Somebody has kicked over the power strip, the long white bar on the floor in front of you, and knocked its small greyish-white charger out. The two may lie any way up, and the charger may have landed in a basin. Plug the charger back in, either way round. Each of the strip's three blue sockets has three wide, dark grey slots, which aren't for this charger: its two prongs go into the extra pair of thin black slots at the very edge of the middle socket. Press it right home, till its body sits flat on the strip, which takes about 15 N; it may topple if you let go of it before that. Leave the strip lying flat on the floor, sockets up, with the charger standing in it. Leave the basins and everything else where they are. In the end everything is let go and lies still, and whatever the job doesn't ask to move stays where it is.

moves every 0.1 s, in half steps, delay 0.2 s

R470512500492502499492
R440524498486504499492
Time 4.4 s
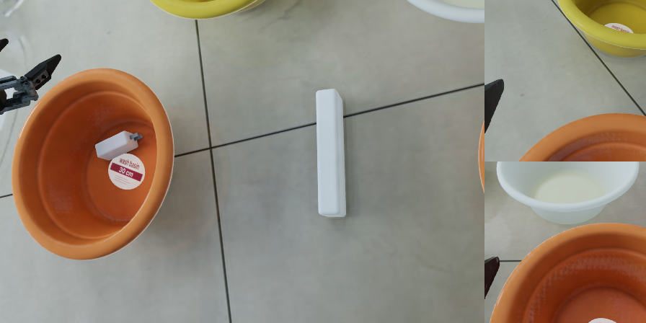C567 R538624281487561578599500517101e543557133 L377623322528558576593502464102e367579175

R398526503482504501485
R384532502478506498489
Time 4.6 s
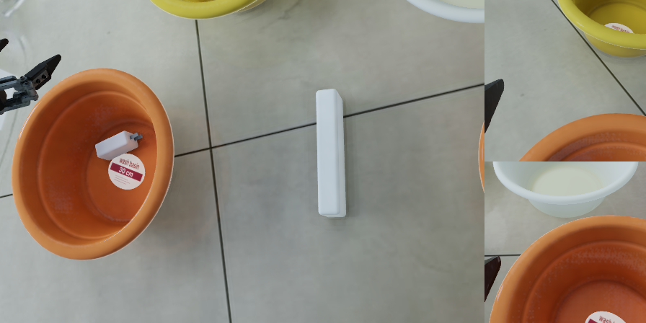C567 R533626280488564576599500515096e541559134 L377623322528558576593502464102e367579175

R371528505476506500484e490536555
R373528505476506500489e575500598
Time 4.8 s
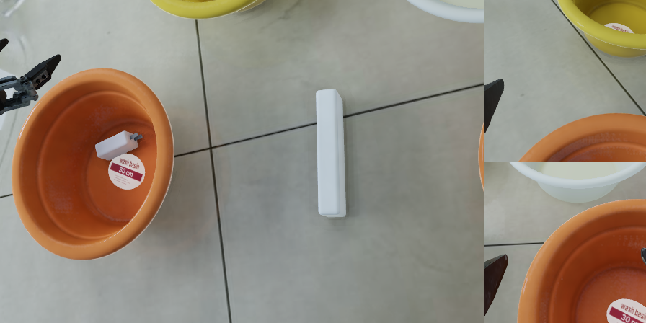C567 R523631280492571570599500512087e538563138 L377623322528558576593502464102e367579175

R375528503476502496484
R376536497472502494489
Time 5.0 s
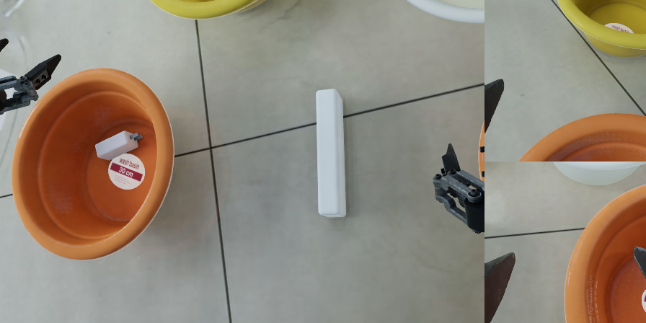C567 R511633280493577564600502507078e542565146 L377623322528558576593502464102e367579175

R372538499474502498485e512522643
R381536503476504496490
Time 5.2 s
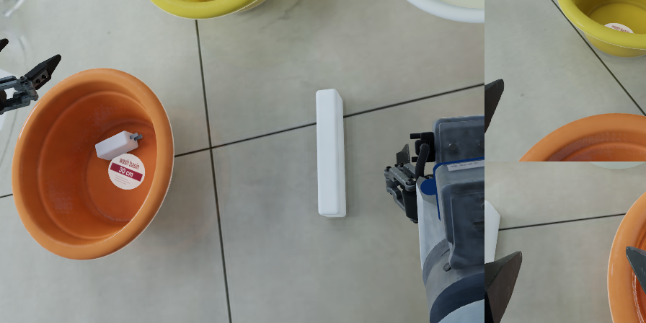C567 R498638279496583555600502505069e548565160 L377623322528558576593502464102e367579175

R390542500476504496493
R392544500478504498500e433536595
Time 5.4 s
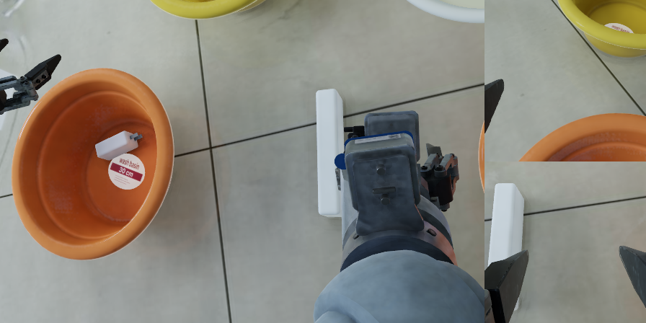C567 R487641279498588548600501503061e546569172 L377623322528558576593502464102e367579175

R422542502482504497500e444524576
R438534504486502497500
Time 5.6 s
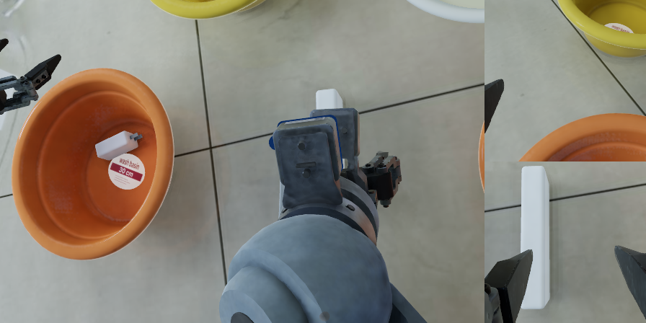C567 R474647279499592539600501500059e538573183 L377623322528558576593502464102e367579175

R472522500492502497500
R488508499e495500514
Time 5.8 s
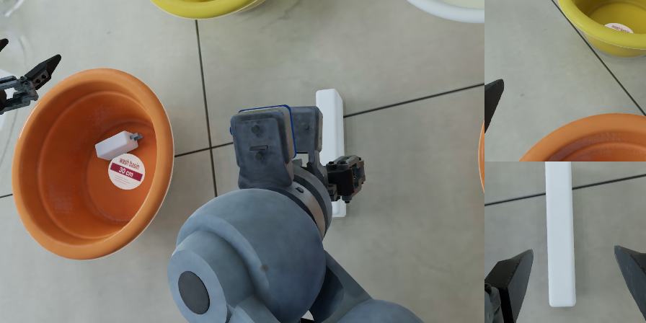C567 R469649280500593536600500500059e534575187 L377623322528558576593502464102e367579175

Re507496509
hold
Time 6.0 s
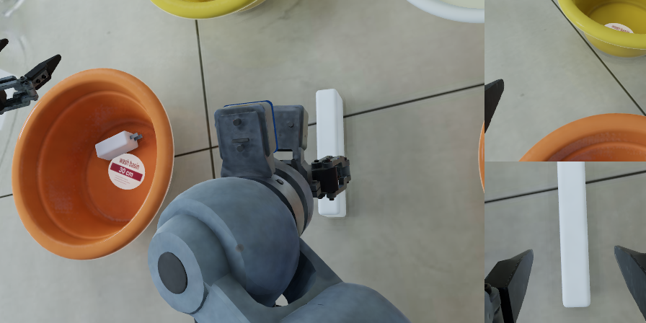C567 R468650279500594534600500499059e532575189 L377623322528558576593502464102e367579175

hold
hold
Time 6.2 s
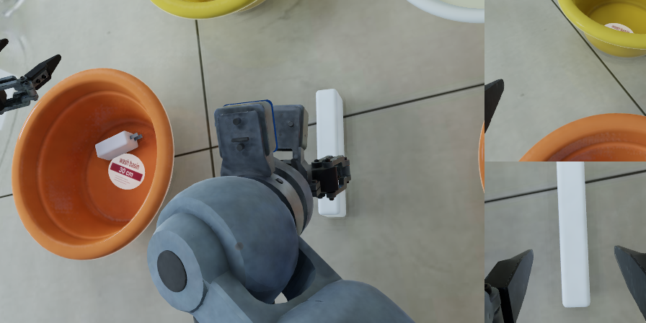C567 R468650280501594534600500499059e533575189 L377623322528558576593502464102e367579175

R504528504
R503554510
R505574514e509488539
